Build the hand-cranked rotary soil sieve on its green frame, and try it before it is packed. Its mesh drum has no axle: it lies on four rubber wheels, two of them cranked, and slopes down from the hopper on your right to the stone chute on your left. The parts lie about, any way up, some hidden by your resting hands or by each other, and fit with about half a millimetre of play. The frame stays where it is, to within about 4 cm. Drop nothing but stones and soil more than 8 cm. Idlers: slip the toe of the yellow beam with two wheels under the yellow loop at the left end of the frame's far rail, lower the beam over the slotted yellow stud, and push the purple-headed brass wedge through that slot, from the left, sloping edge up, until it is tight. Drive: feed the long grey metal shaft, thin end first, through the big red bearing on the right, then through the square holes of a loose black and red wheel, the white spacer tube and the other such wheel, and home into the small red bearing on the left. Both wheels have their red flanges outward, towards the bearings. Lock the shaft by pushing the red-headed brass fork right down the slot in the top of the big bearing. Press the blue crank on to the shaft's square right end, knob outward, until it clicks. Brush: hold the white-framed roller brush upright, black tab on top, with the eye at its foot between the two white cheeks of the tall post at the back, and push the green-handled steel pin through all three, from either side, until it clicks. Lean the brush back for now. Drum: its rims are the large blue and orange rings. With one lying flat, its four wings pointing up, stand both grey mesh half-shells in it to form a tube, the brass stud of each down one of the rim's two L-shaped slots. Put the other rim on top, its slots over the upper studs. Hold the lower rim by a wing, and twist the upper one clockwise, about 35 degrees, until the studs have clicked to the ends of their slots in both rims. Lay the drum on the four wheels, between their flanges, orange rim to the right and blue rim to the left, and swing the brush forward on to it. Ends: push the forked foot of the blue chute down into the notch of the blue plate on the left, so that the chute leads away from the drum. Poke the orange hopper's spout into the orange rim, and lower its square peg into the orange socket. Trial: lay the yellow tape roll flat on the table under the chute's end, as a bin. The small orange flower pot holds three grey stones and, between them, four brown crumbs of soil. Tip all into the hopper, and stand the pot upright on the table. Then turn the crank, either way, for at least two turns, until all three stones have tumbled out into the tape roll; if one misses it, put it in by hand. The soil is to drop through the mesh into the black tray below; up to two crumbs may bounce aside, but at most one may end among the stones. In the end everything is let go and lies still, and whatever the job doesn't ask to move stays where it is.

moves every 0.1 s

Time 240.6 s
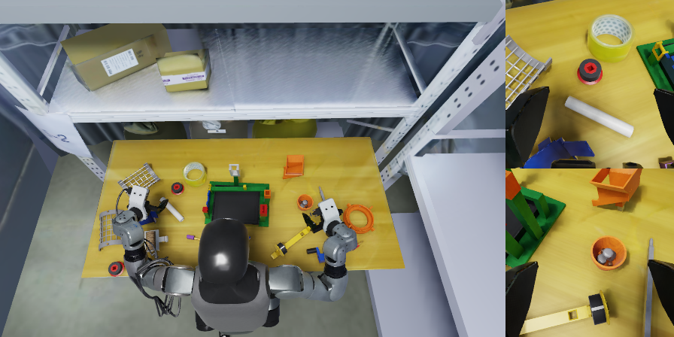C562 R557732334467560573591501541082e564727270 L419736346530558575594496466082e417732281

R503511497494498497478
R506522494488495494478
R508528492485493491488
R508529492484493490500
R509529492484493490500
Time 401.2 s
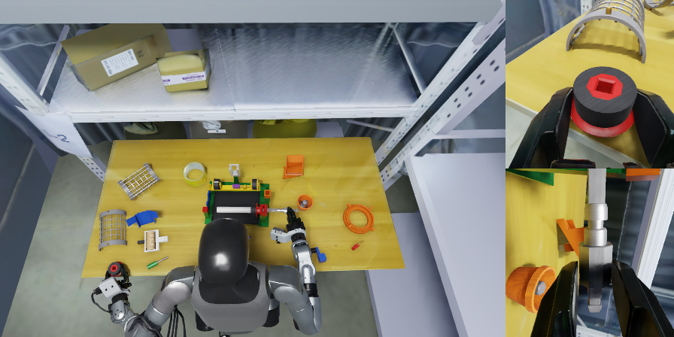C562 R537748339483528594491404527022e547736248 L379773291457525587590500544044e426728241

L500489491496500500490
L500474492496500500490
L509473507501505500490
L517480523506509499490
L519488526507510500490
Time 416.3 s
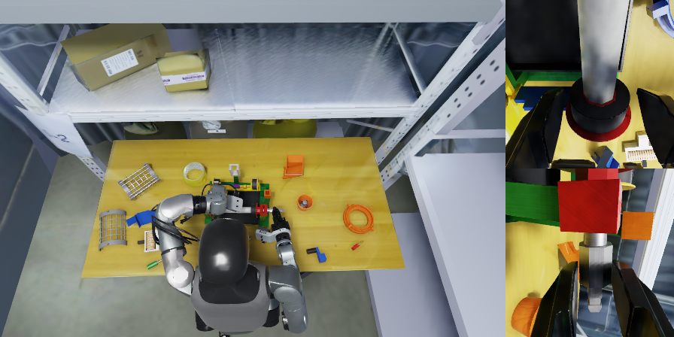C562 R524749340483528594491404527022e538741249 L470757339487599500493500400055e444697320

L495500503502498501500
L495500503502497501500
L495500503502497501500
L495500503501497501500
L495500502
L495501502
L494501503502498501500
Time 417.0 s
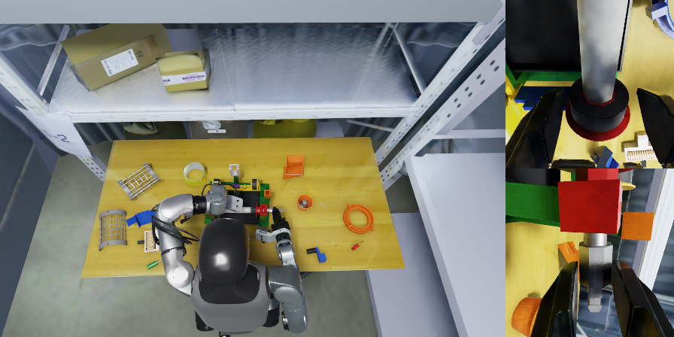C562 R524749340483528594491404527022e538741249 L470757339487599500494500400055e444697320

L494501503502498501500
L494500503502498501500
L494500503501497501500
L494501503501497501500
L495501503502497501500
L494501503502497502500
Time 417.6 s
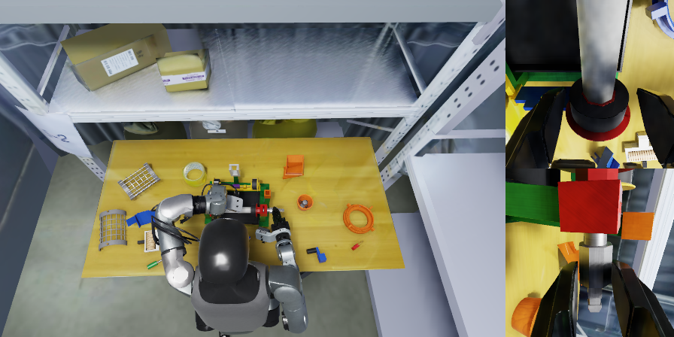C562 R524749340483528594491404527022e538741249 L470757339487599501493500400055e444697319

L495500502501497502500
L495501502
L494501503501497501500
L494500503502498501500
L494500503502498501500
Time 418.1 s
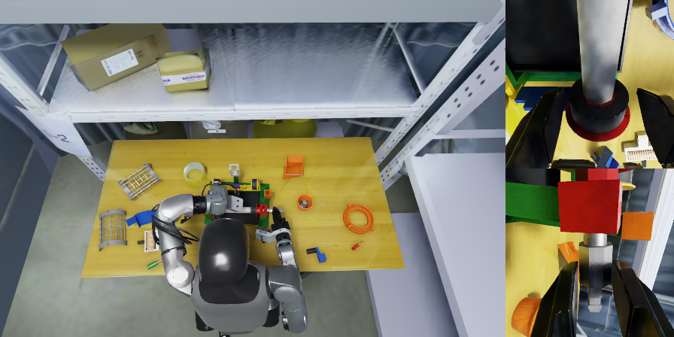C562 R524749340483528594491404527022e538741249 L470757339487599500493500400055e444697320

L494500503501497501500
L494500503502497501500
L494500503502497501500
R497500500 L494500503502497501500
R494501500 L494501503501497501500
R494501501 L494501503501497501500
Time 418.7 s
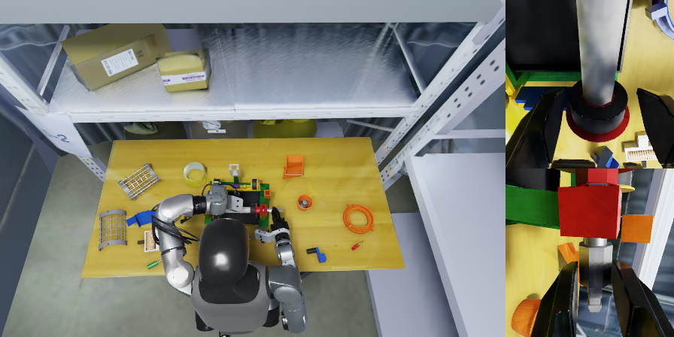C562 R523749340483528595491404527022e537741249 L470757339487599501493500400055e444697320

R493501501499499500490 L494501503501498501500
R493501500 L494501503501497502500
R493501500 L493501503502497502500
R495501500 L493500504502497502500
R497500500 L494500503502497501500
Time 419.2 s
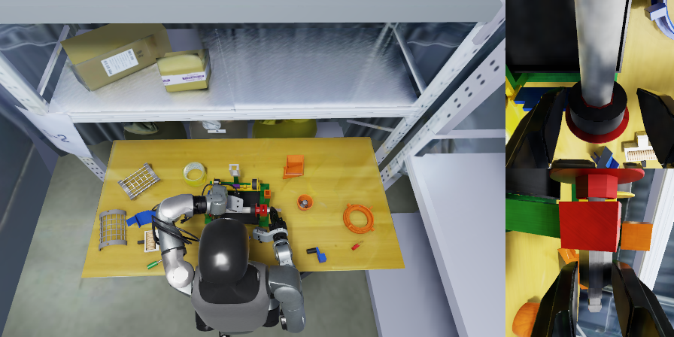C562 R522750340483528594491404527022e536741250 L470757339487599500493499400055e444697320

R497500500 L494500503502497501500
R497500500 L494500503502497501500
R497500500 L494501503501497501500
R497500500 L494501503501497501500
R497500500 L494501503
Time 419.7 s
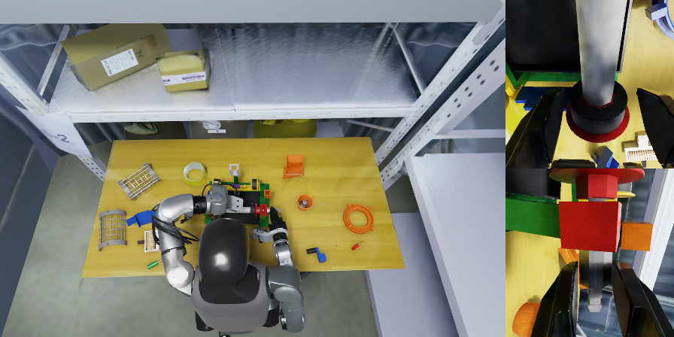C562 R522750340483528594491404527022e536741250 L470757339487599501493500400055e444697320

R497500500 L493501503502497501500
R497500500 L493501503502497501500
R498500500 L494501503
R498500500 L494501502
R497500500 L494501502
R498500500 L494501502
R498500500 L494501503501497502500
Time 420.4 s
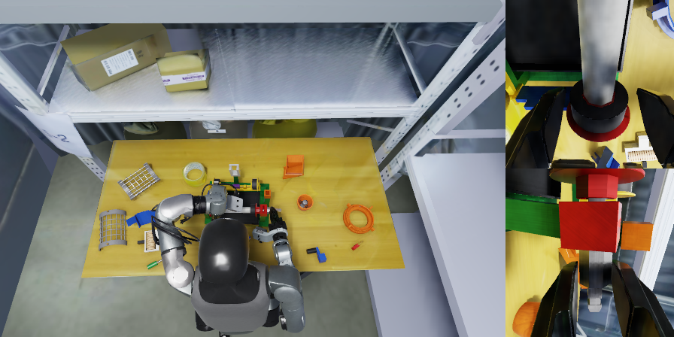C562 R522750340484529594491404527022e536741250 L470757339487599501494500400055e444697319

R498500500 L494501503
R497500500 L495501502
R498500500 L496500502
R498500500 L496500502
R498500500500499501514 L496500502
R498500500500499501510 L496500502
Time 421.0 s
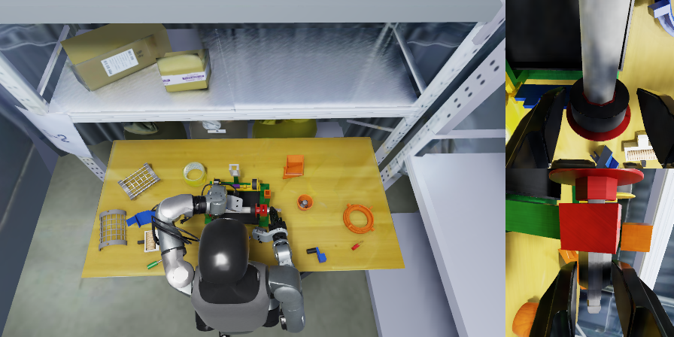C562 R521750340482529594490404527027e536741250 L470757339487599501494500400055e444697320

R498500500501499501508 L496500502
R503501500 L496500502
R504502500 L496500502
R504503499 L497500502
R504502499 L498500502
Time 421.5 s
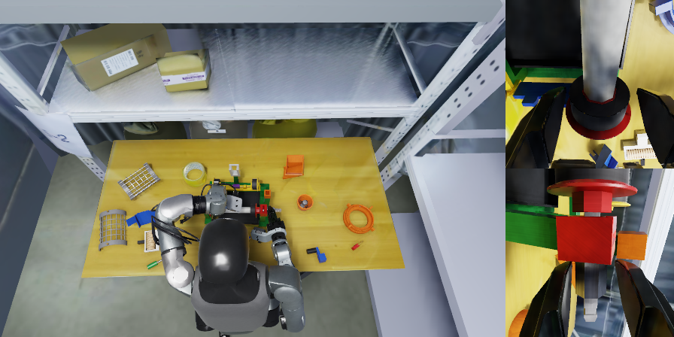C562 R520749340480527594490404526031e536742250 L469757339486599501495500400055e444697319

R504502499
R504502499
R504502499
R504502499
R504502499
R504502499
R504502500
R503501500
R502501500
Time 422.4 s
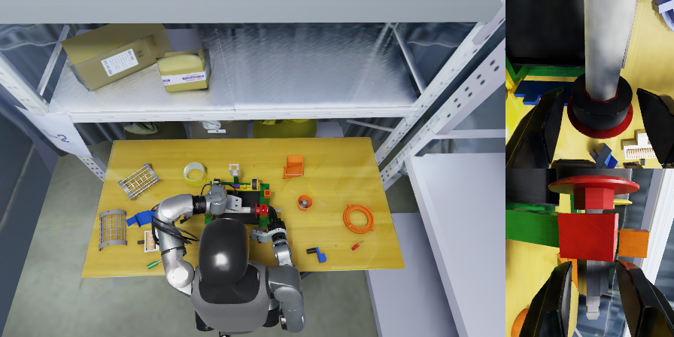C562 R520750340481528594491404526031e536741249 L469757339486599501496501400055e444697319

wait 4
R504497486 L501485499
R507493472 L502470499
R512490473502500507500 L497471501499493496500
R515490481504499513500 L490481502496488493500
R520493488504500519506 L486487507496483489500
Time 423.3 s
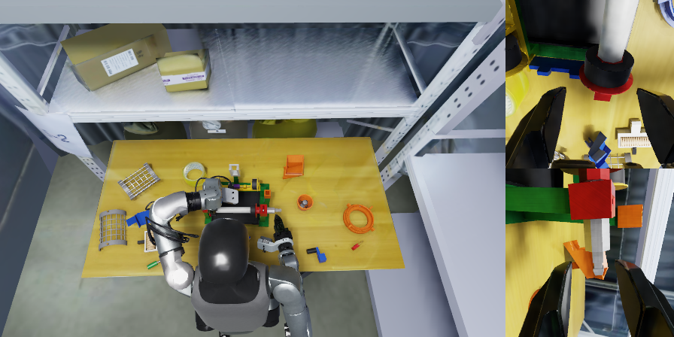C562 R526748331480526594500404526032e540734240 L466747342490599501506502400055e440691317

R523497490503501522506 L486487510497483487500
R526499492503503523500 L486488511497483485500
R527500491503504523500 L486489510497484484500
R528500490503506523500 L485488511498485483500
R528500490502507522500 L484487512500486482500
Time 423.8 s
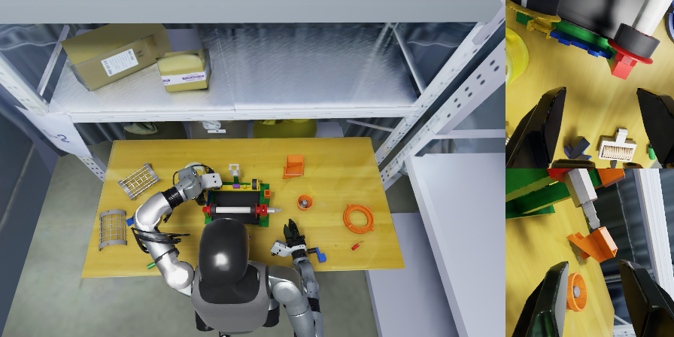C562 R537748327477516596533409523036e545728238 L457741347512599500533496406055e430691312

R528501491502509521500 L483487512501487481500
R528501491502510521500 L483486513502488481500
R528502490502511520500 L481485513503490480500
R529502490502511520500 L480485514505490480500
R529503490502512519500 L476485513506491479500
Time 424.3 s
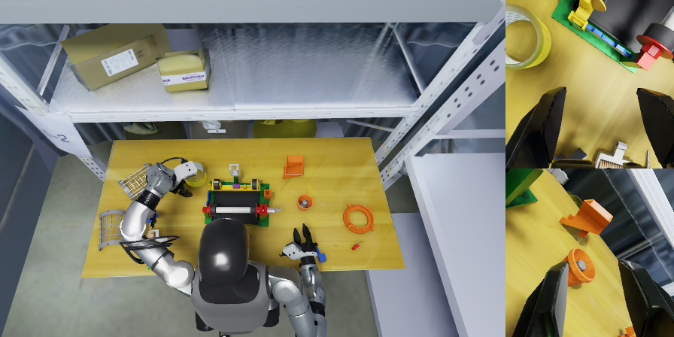C562 R548750324488510599563424515036e546726237 L445736353537592511550491414055e421693305

R529503490502513519500 L475485512508493479500
R529504489501514518500 L471486510510494479500
R529504489501515517500 L469487508511495479500
R520503492501511511500 L481490505508497486500
R518503493500509509500 L480492502509498488500
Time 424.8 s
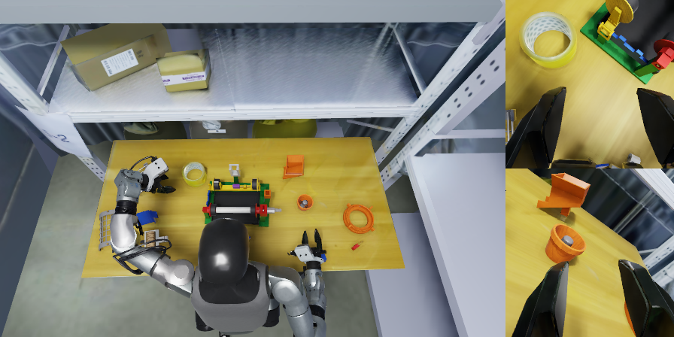C562 R558752321504508600581441501036e544726236 L431732356556578528556488418055e416696298

R519504492500510510500 L474495498510498488500
R519504492500510510500 L470496497510497487500
R523506491499513511500 L485494500508500491500
R526507490499515513500 L496494501505501495500
R528508489499517514500 L502497500502501498500
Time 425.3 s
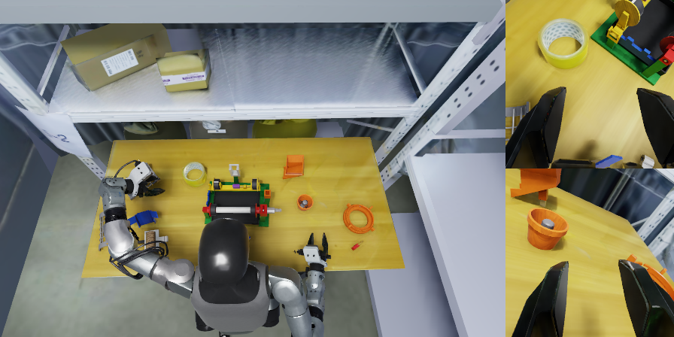C562 R566754318520511597589457487036e543727235 L423731355563568537557491418055e414698295

R527507489499518514500 L503499500
R527507488499518514500 L502500499
R528507488499519514500 L502500500
R528508488499519513500 L503500500
R528509488498519513500 L503500500
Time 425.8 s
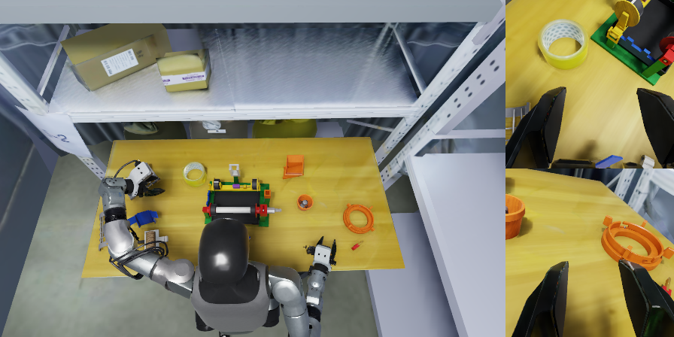C562 R576758314542520589590477463036e541728235 L423731355563568537557491418055e414698295

R527509489498519512500 L502500499
R527508489498519512500 L502500499
R527508488498520512500 L503500499
R527509487497520512500 L502500500
R526509487497520512500 L502500500
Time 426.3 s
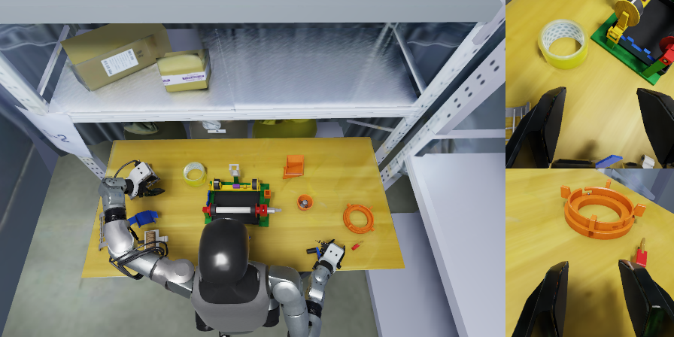C562 R586763311560534573579492439036e541730237 L423731355563568537557491418055e414698295

R526509487497520511500 L502500500
R525508488497518510500 L502500500
R523506488497516508500 L503500499
R520505489497513507500 L502500499
R518504490497511505500 L502500499
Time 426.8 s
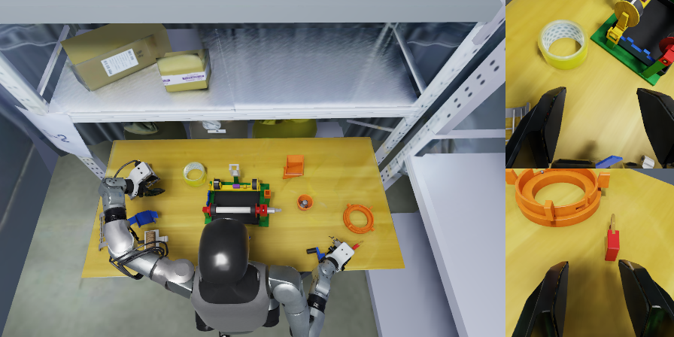C562 R594767308568546556564500423036e543733242 L423731355563568537557491418055e414698295

R515503492498509503500e502506508
R514503493498507502500e500506507
R511500494499505500500 L502500500
R509501494499503499500
R508502496
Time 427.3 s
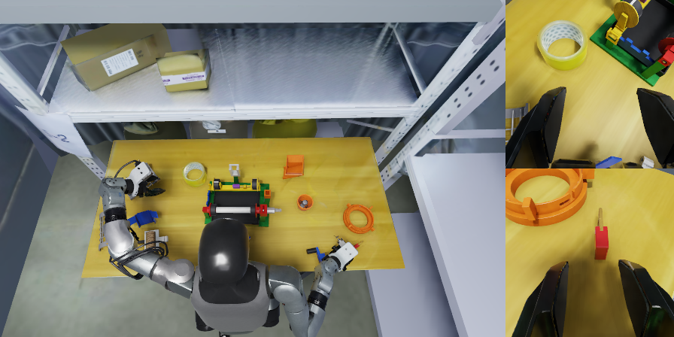C562 R597769307570550551558501419036e544735244 L423731355564568537557491418055e414698295

R508503497
R508502498
R506501498
R505499498
R504497498
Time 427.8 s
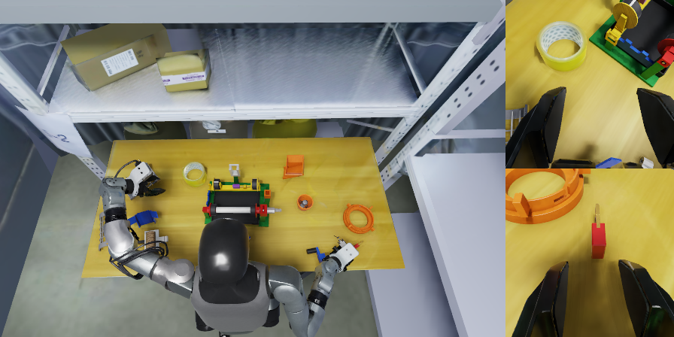C562 R598771307570551550557502418036e544736245 L423731355564568537557491418055e414698295

R504497499
R504497499
R504497498
R505497498
R505497498
R505497498
R504496498
R504496498
R504497498
R504497498
R510501501
R514505504
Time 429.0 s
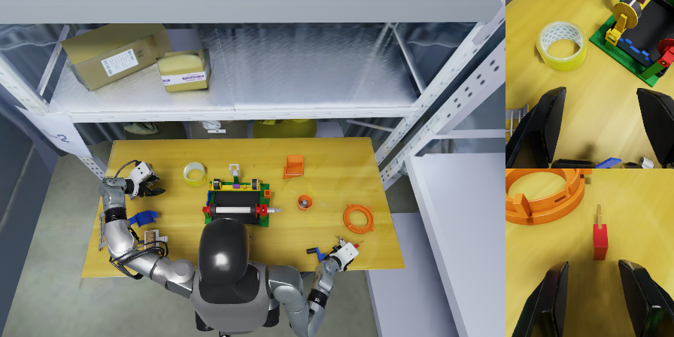C562 R599772308570550551558502418036e544736246 L423731355564568536557490418055e414698295

R516506504
R513502501
R512501500
R511500501
R511500501
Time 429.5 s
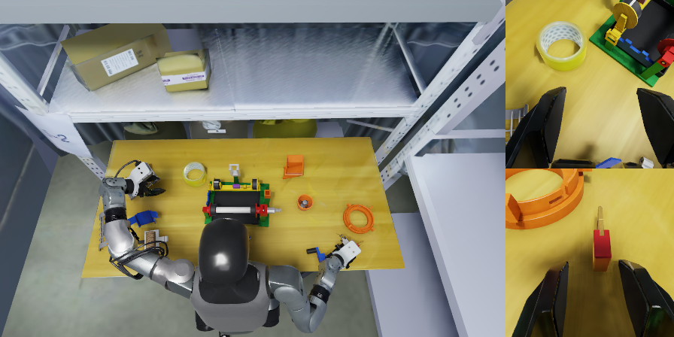C562 R602775310570551550558502418036e546738250 L423731355564568536557490418055e414698295

R511500501
R511500501
R511500502
R510499501500501497500
R508497499500501497500
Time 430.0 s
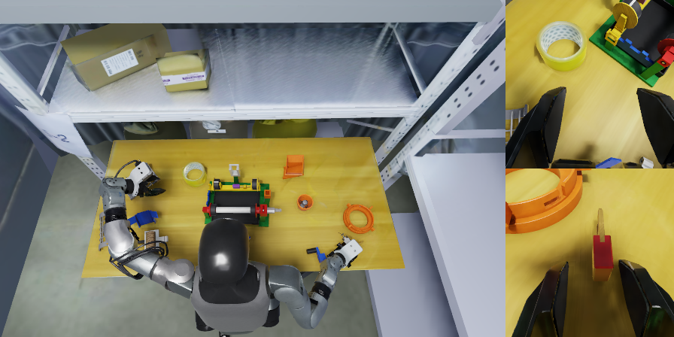C562 R604777311570550550557501418036e547738252 L423731355564568536557490418055e414698295

R506495499
R505496499
R505496499
R505496499
R505495500
R504495500
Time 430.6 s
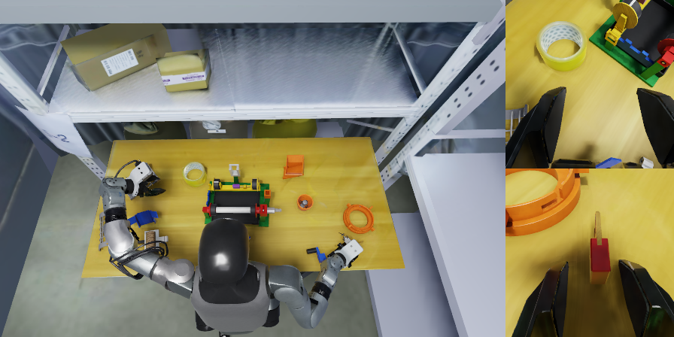C562 R605777311571550550557501418036e547738252 L423731355564568536557490418055e414698295

R503496499
R503497499
R503497499
R503497499
R503497499
R503497499
R502498499
R502498500
R502498500
R502498500
R502498500
R502498500
R502498499
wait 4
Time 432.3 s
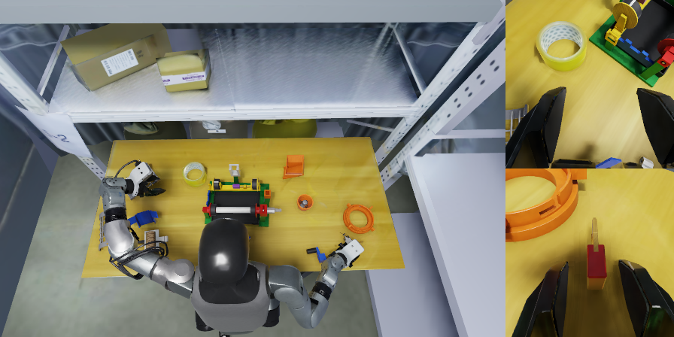C562 R606776311572549550557500418036e547738252 L423731355564568536557490418055e414698295

R500500500500500500463
R500500500500500500463
R500500500500500500478
R500500500500500500489
R500500500500500500489
R500500500500500500489
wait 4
R500485500
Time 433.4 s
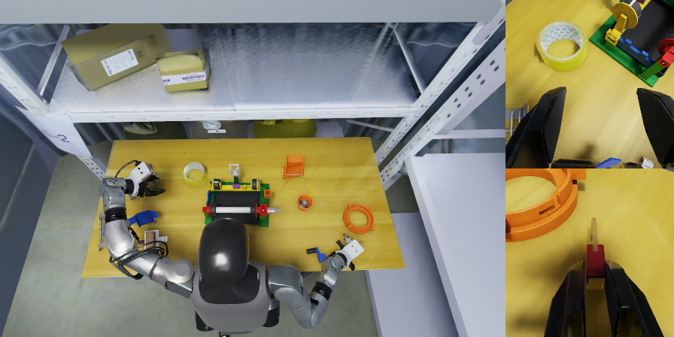C562 R606775311572549550557500418012e547738252 L423731355564568536557490418055e414698295

R499471500
R491471505505494499490
R482480511510487497490
R479485513513484495490
R477486515513482493490
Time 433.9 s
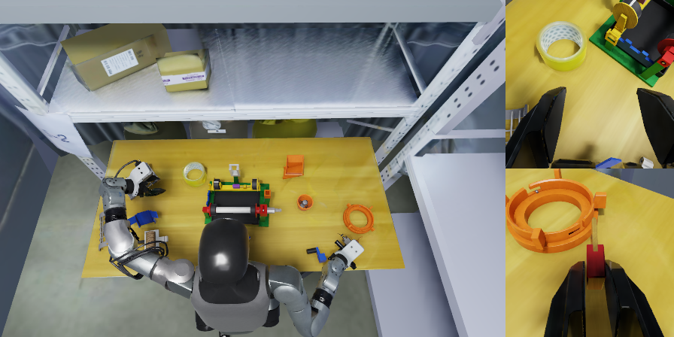C562 R601766313566541564568505427012e546735246 L423731355564568536557490418055e414698295

R477486514513481493490
R477487513513481492490
R477488512512482492490
R477488511512482492490
R477488511512482491490
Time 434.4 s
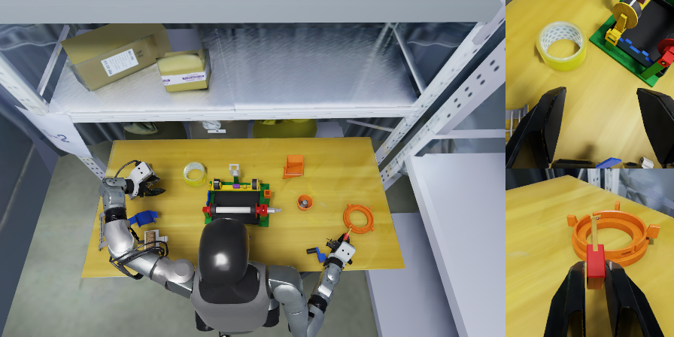C562 R591760319547519586586508450012e543735244 L423731355564568536557490418055e414698295

R477489510511483491490
R477490509511483490490
R476490509511482490490
R476490509510483490490
R476490508510483489490
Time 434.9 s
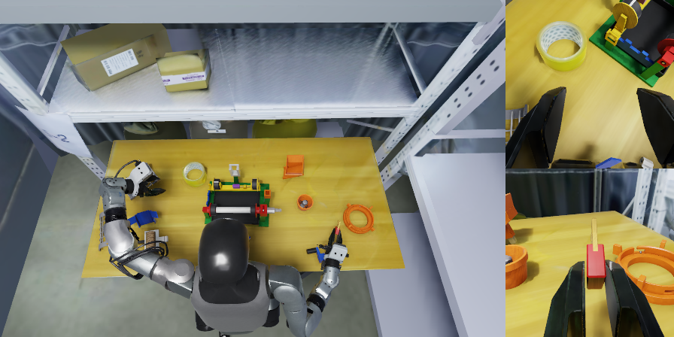C562 R581754323523498597597500477012e542738247 L423731355564568536557490418055e414698295

R477491508510483489490
R478491507509484488490
R479491507509484488490
R479490507509484487490
R479491506509485487490
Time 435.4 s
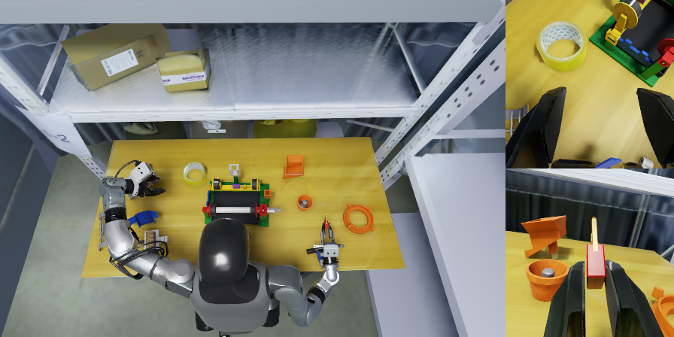C562 R571750327494482598599483503012e544741254 L423731355564568536557490418055e414698295

R480490505509485487490
R481490505508486487490
R481490505508486486490
R481491505508486486490
R482491506508486486490
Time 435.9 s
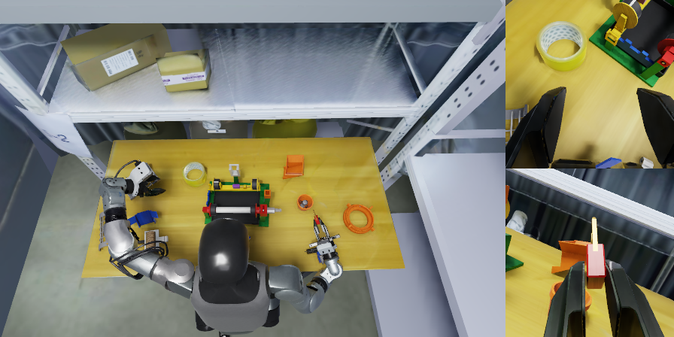C562 R562746330468474591590463521012e547742262 L423731355564568536557490418055e414698295

R482491506508487485490
R481492506507487485490
R480492506507487484490
R479492507506487484490
R479491507507488484490
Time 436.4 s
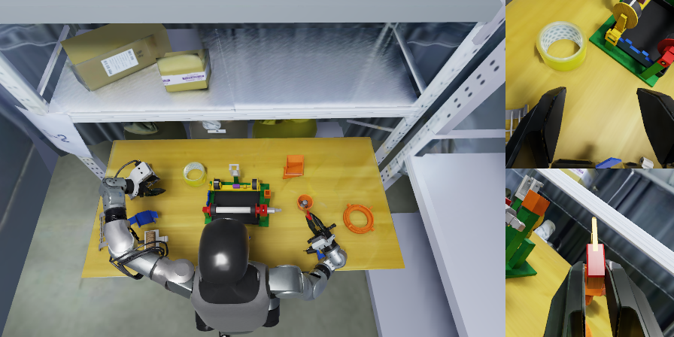C562 R553741333441476577570437533012e551740272 L423731355564568536557490418055e414698295

R479490508507489483490
R479489508506490482490e512491508
R478490508505489481490e514489506
R476493507503489480490
R478495507503490481490
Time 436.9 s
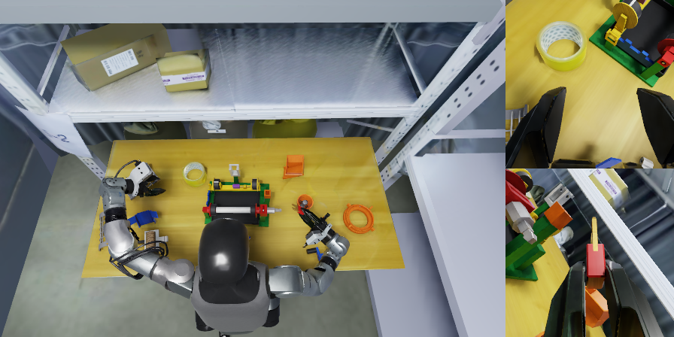C562 R544737335425490565543417536012e555737276 L423731355564568536557490418055e414698295

R479496507502491479490
R482494507502492480490
R483494507504490481490
R485492507506488483490
R485493506507487484490
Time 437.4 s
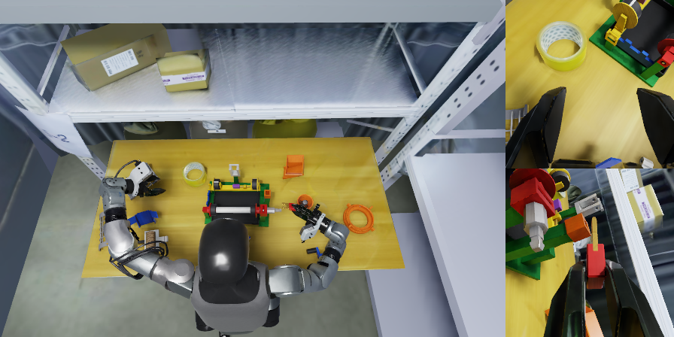C562 R537735338416511553509406534012e558734279 L423731355564568536557490418055e414698295

R484495504507486485490
R484495504506487484490e510484515
R484494504506488483490e509484512
R483496504505489482490
R481494505506489482490
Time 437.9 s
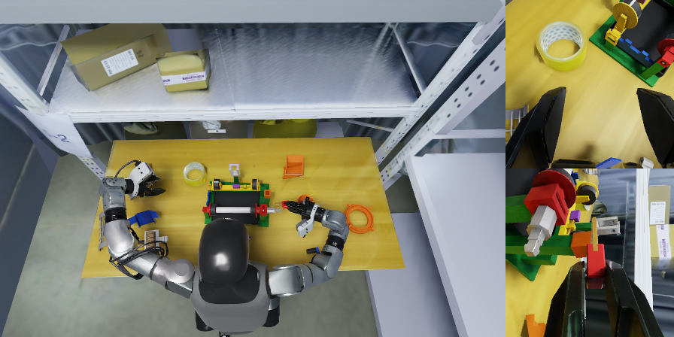C562 R531734339413531539477405523012e561728286 L423731355564568536557490418055e414698295

R483494505505491481490
R485495505505493480490
R485494504505494479490
R486494504505495479490e507485505
R486494504505495479490e509482505
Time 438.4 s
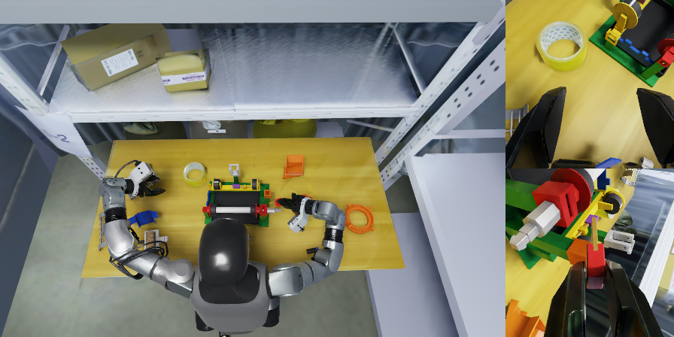C562 R525733340424556534445417512012e563724289 L423731355564568536557490418055e414698295

R485495504505495480490
R484495504505496481490
R486496503505497480490
R488497502504498479490e505480507
R489497502504498480490e506476508
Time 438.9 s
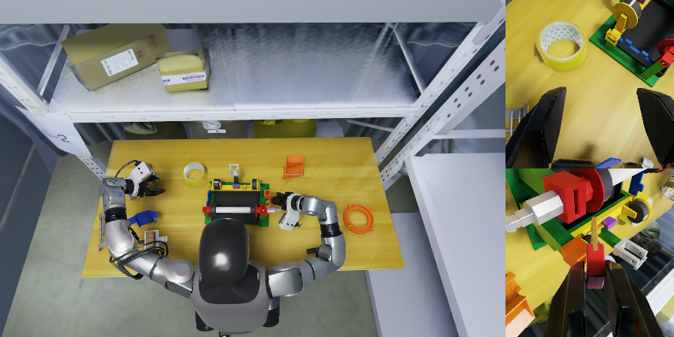C562 R521732341445575536420440502012e564717292 L423731355564568536557490418055e414698295

R489498501504499480490
R487499501504499481490
R490500500504501480490
R492501499503502479490e497478514
R493502498503503479490e496477515
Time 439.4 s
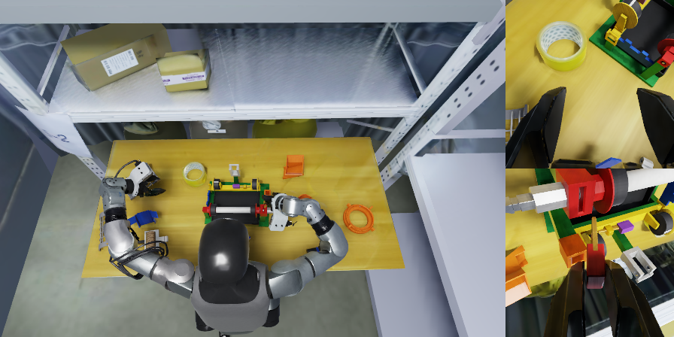C562 R516731341471586543405469496012e564708298 L423731355564568536557490418055e414698295

R494503498503504478490
R493506497502505479490
R493505497502506479490
R497507496502507479490
R499510495500508480490
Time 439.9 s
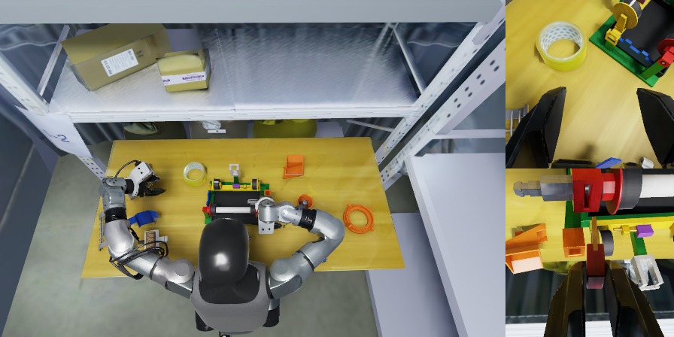C562 R513731339501586551400502499012e559696306 L423731355564568536557490418055e414698295

R502511496498507487490
R504512498498506493490
R503511499498504498490
R499505503e497490500
R499504504e497488499
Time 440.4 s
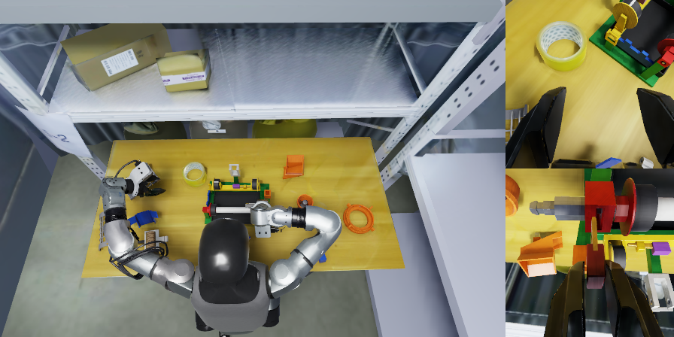C562 R514735338512586550401511504012e555690308 L423731355564568536557490418055e414698295

R499503503
R500502502
R498497504
R498496505
R498496505
R498496505
R498495505
R498495505
R498496505
R498496505
R498496505
R498496505
R498496505
R496496506502499501490
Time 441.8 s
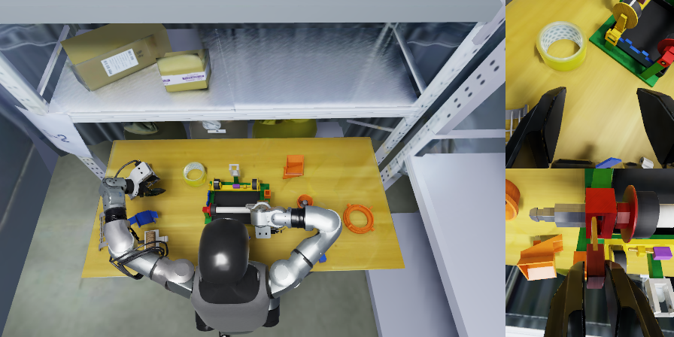C562 R514737337513587548401512505012e555688308 L423731355564568536557490418055e414698295

R495497507502498501490
R496498505
R497498504e497494501
R498498503e497494500
R499499502
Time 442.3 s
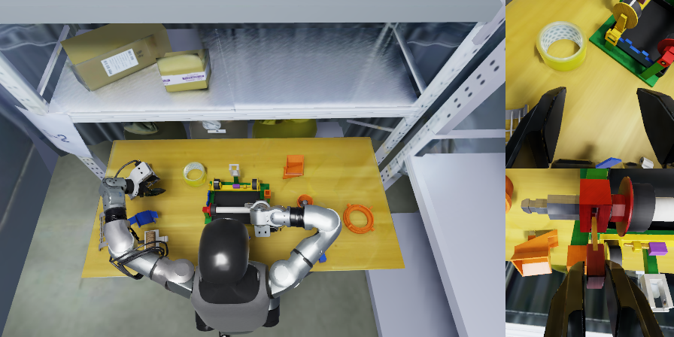C562 R513736339511586550401511502012e554687308 L423731355564568536557490418055e414698295

hold
R499498501
R499498502
R499498502
R499498502
R499498502
R499498502
R499498502
R499498502
R499498502
hold
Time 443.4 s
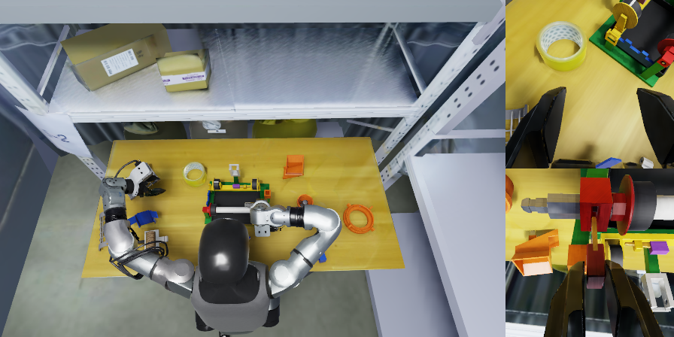C562 R513736339511586551401511503012e554687309 L423731355564568536557490418055e414698295

hold
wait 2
R500504500
R500506499
R500506499
R500506500
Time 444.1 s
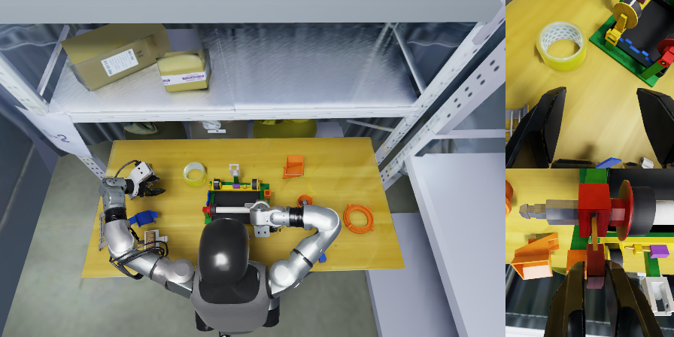C562 R513738339511586550401511504012e554687309 L423731355564568536557490418055e414698295

R500507500e497493500
R501507500e497492500
R502509500
R502509498
R501504499
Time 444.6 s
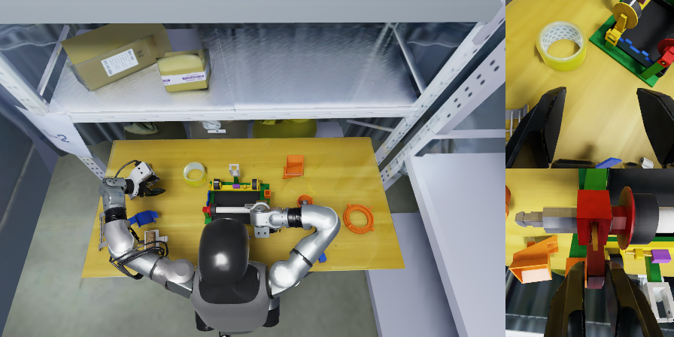C562 R513740339511586550401511504012e553686309 L423731355564568536557490418055e414698295

hold
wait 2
R501505500
R501508500
R501506500
R500506500
